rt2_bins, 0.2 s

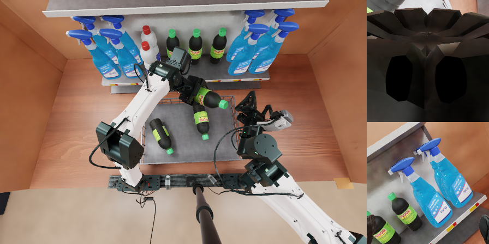R 274 -229 341, 93 -37 2, -30 -78 -55, 93. L 354 -52 233, -4 -71 -70, 81 -43 40, 63. Camera 64 27 792, 30 1 -95, -2 -100 -1

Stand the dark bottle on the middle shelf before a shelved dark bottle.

0 129 152 127 134 123 132 0 128 128 128 128 128 128 192
